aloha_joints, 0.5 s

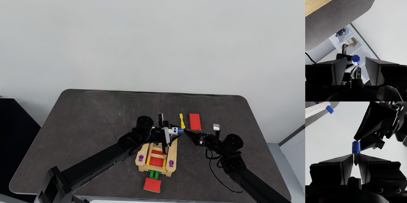R joints 12 71 33 41 -49 47, 318 -103 266, 47 88 2, -61 31 73, 7. L joints -41 88 65 6 24 48, 321 -65 260, 38 -88 -28, 78 14 61, 34. Camera -55 41 886, 66 1 -75, 4 -100 2
[-0.711, 1.544, 1.140, 0.106, 0.426, 0.834, 0.39, 0.214, 1.233, 0.582, 0.711, -0.850, 0.828, 0.08]

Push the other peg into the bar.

[-0.718, 1.556, 1.153, 0.102, 0.420, 0.827, 0.00, 0.216, 1.228, 0.584, 0.714, -0.850, 0.822, 0.00]
